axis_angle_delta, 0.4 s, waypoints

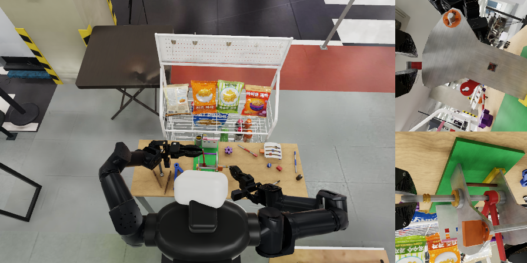R 388 -183 76, 77 47 -43, 49 -3 87, 11. L 441 -6 185, -6 -100 2, 94 -6 -34, 22. Camera -112 20 1347, 50 -1 -86, 0 -100 1

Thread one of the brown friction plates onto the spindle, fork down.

right position: 0.0 0.3 0.0; gripper: 0.0
left position: 0.2 1.3 -0.1; rotation: 0.01 0.54 0.84 0.2; gripper: 2.3
